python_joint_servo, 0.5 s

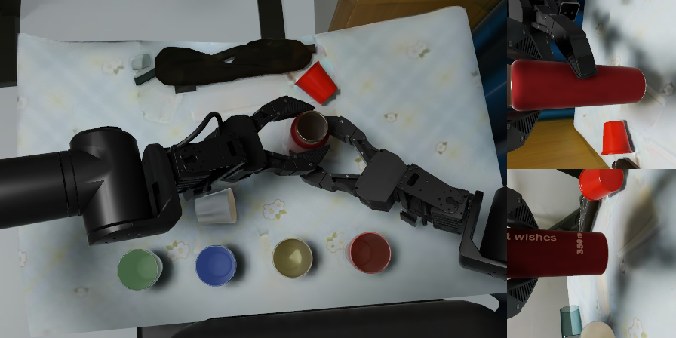R joints -33 -56 102 -91 137 30 17, 334 -82 148, 60 71 -36, -77 64 -1, 60. L joints -58 42 -104 -111 -128 -11 -8, 335 -90 208, 23 -83 -50, 97 26 1, 59. Camera 159 19 1009, 15 -1 -99, -9 -100 0
right.servo_j([-0.573, -0.973, 1.782, -1.590, 2.390, 0.524, 0.304])
right.gripper.move(0.060)
left.servo_j([-1.015, 0.736, -1.810, -1.939, -2.236, -0.183, -0.148])
left.gripper.move(0.059)

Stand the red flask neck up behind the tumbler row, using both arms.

right.servo_j([-0.531, -0.894, 1.776, -1.444, 2.380, 0.587, 0.275])
right.gripper.move(0.019)
left.servo_j([-0.969, 0.703, -1.825, -1.844, -2.277, -0.123, -0.127])
left.gripper.move(0.018)
